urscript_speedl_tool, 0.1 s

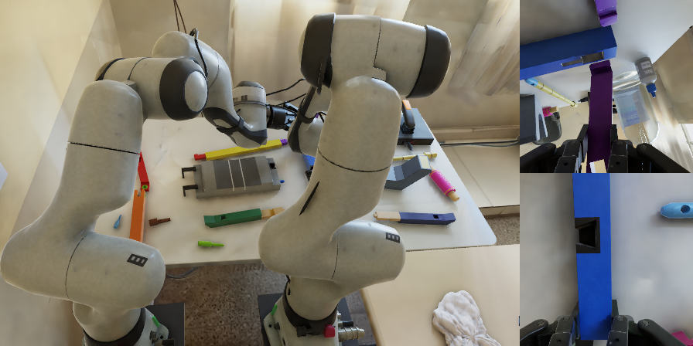R 265 908 764, 0 100 0, 98 0 20, 31. L 217 798 963, 88 36 31, -23 -25 94, 26. Camera 922, 5 74 67, 100 -7 0

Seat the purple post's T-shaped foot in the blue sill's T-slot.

speedl(in_tool([0.000, 0.000, 0.000, 0.00, 0.00, 0.00]), a=5) # right
rq_move(255) # right
speedl(in_tool([0.005, -0.003, 0.000, 0.00, 0.00, 0.00]), a=5) # left
rq_move(255) # left
